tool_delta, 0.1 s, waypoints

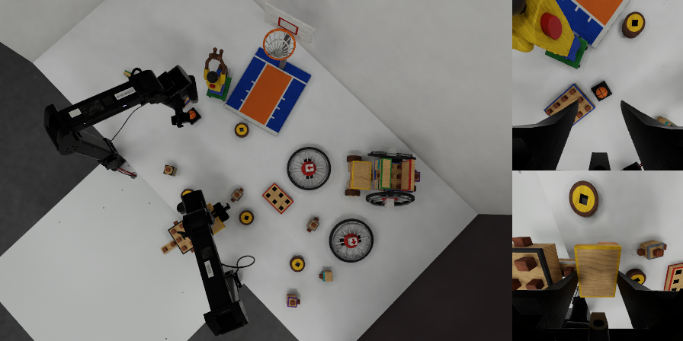R -152 1156 -46, 1 100 -2, 84 0 54, 63. L -232 1122 336, 23 97 5, 15 1 -99, 69. Camera 1233, 0 99 11, 100 0 0

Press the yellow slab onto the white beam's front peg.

R523501500499501502459 L500499500500500500499
